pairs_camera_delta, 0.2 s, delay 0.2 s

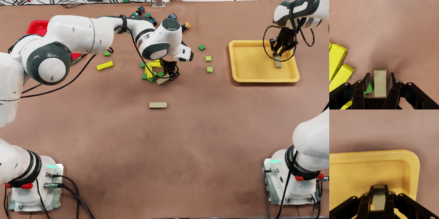R 591 -291 1208, 1 57 82, 100 2 -3, 29. L 21 -172 1169, 1 41 91, 56 76 -35, 50. Camera 1016, -1 -41 -91

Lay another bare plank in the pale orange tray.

R: position x=+0 y=-2 z=-1 rotation rx=-0.2 ry=+0.0 rz=+0.0 grip=+17 | L: position x=+4 y=-3 z=+6 rotation rx=+0.5 ry=-0.3 rz=+0.1 grip=-41
